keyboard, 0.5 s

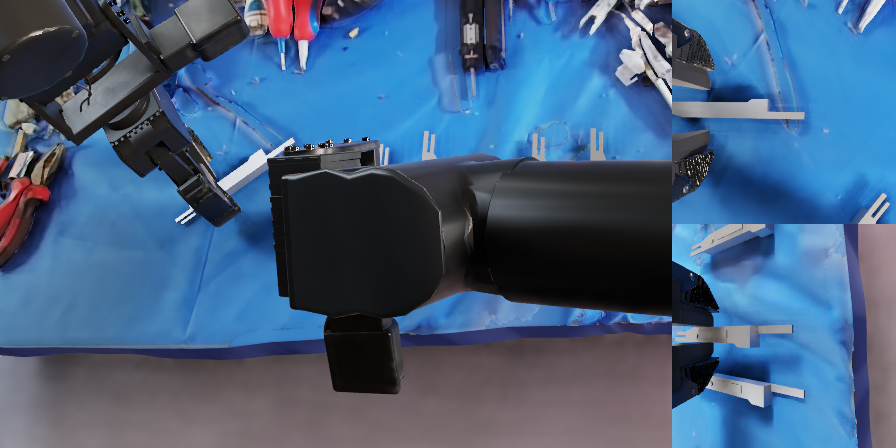R -179 677 363, 6 86 50, -99 0 12, 14. L -397 693 411, 0 100 0, 48 0 -88, 38. Camera 708, -33 84 43, 93 36 0

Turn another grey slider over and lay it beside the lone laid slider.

R> a1 f11 x14 L> w1
